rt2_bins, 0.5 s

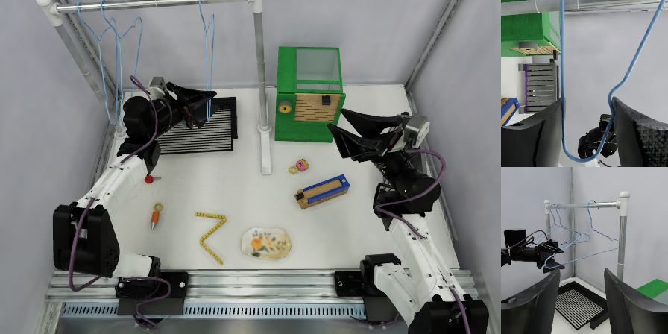R 252 -178 431, 53 64 56, 78 -63 -1, 45. L 395 117 339, 69 -72 0, -2 -2 100, 51. Camera -174 -13 980, 50 4 -87, 0 -100 -4

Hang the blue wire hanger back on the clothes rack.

0 128 128 128 128 128 128 123 128 128 126 128 129 128 224
